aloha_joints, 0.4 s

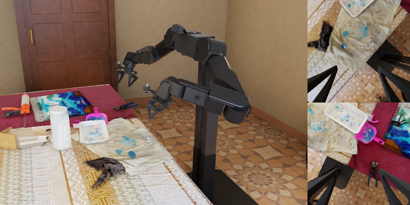R joints -13 62 26 -133 -57 -25 76, 433 -271 215, 40 18 -90, 42 -91 1, 99. L joints 14 -58 -20 124 65 -9 -81, 433 251 213, 26 -30 -92, -76 -65 0, 99. Torso joints 37. Base. Camera 978 1621 805, -34 -87 -34, -93 36 0
[0.248, -1.010, -0.346, 2.162, 1.126, -0.161, -1.416, 0.99, -0.221, 1.081, 0.455, -2.320, -0.994, -0.433, 1.324, 0.99, 0.037, 0.000, 0.000, 0.000]

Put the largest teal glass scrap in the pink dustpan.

[0.248, -1.010, -0.346, 2.162, 1.125, -0.161, -1.416, 0.99, -0.221, 1.080, 0.455, -2.320, -0.994, -0.433, 1.324, 0.99, 0.037, 0.020, 0.000, 0.000]
